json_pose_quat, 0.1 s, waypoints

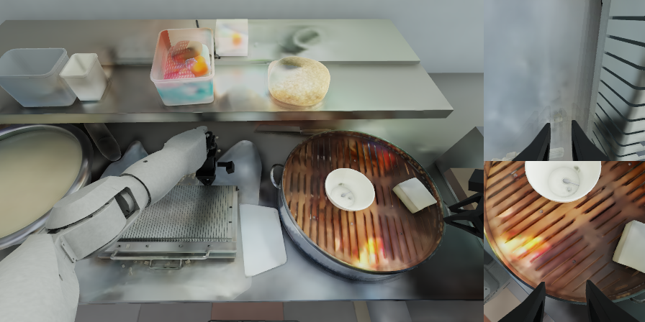R 379 -437 314, 36 36 -86, 70 -71 -1, 35. L 623 195 28, -25 2 -97, -97 -1 25, 18. Base. Camera 161 59 849, 57 0 -82, 1 -100 0
{"right": {"position": [0.379, -0.437, 0.314], "rotation": [0.103, -0.894, -0.364, -0.241], "gripper": 0.035}, "left": {"position": [0.623, 0.195, 0.028], "rotation": [0.081, 0.704, -0.698, -0.098], "gripper": 0.018}, "base": [0.000, 0.000, 0.000]}

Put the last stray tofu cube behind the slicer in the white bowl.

{"right": {"position": [0.379, -0.436, 0.314], "rotation": [0.105, -0.894, -0.365, -0.239], "gripper": 0.036}, "left": {"position": [0.624, 0.201, 0.024], "gripper": 0.019}, "base": [0.000, 0.000, -0.001]}
